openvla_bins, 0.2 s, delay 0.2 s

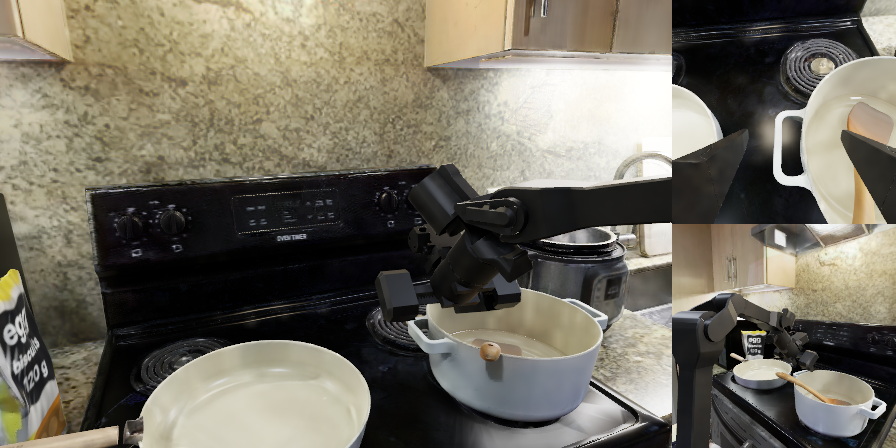R 136 125 616, -16 55 82, 97 -6 23, 86. Camera 417, -2 -97 -26

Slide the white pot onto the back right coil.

128 130 130 128 128 126 184
